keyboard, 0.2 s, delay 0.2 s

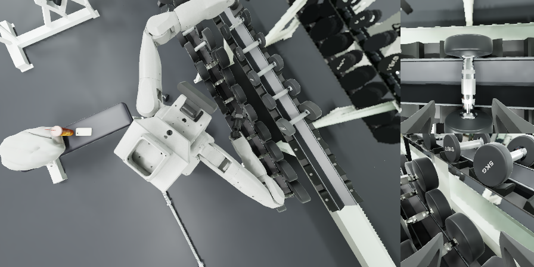R 338 965 286, 22 9 97, 95 -24 -20, 57. L 286 783 926, 51 75 43, 50 15 -85, 58. Base. Camera 1708, 4 99 10, 100 -4 0

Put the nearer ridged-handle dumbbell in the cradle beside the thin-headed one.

esc
